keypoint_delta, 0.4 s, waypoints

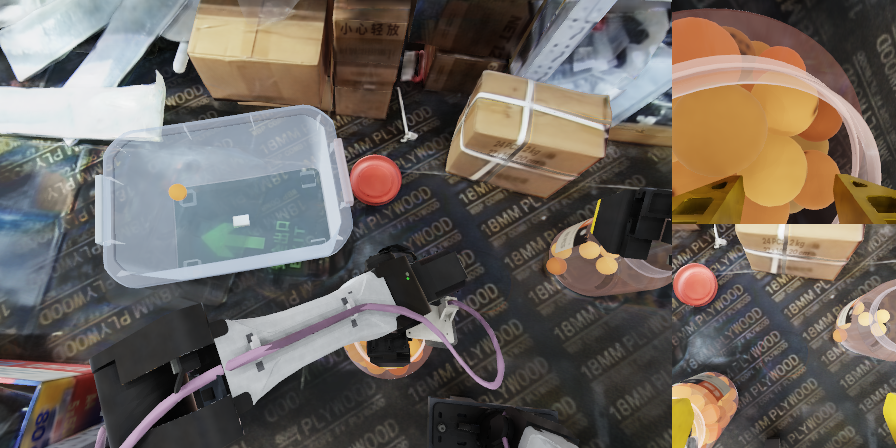R 333 363 102, 6 89 45, 99 -1 -12, 94. L 89 639 -24, 15 93 -35, -4 -35 -94, 46. Camera 844, 0 96 27, 100 0 0

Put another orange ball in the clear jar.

R500500500 L489460498502499499502501509
